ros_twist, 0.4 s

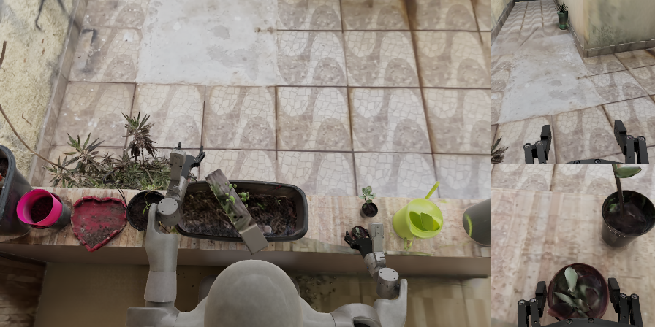R 317 -403 38, 74 9 -67, 12 -99 0, 67. L 566 214 257, 96 -15 -25, -16 -99 -1, 71. Camera 59 26 1398, 37 0 -93, 1 -100 1

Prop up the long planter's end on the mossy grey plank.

right_twist: {linear: {x: -0.029, y: -0.003, z: 0.027}, angular: {x: 0.00, y: 0.00, z: 0.00}}
right_gripper: {position: 0.071}
left_twist: {linear: {x: 0.000, y: 0.000, z: 0.000}, angular: {x: 0.00, y: 0.00, z: 0.00}}
left_gripper: {position: 0.071}
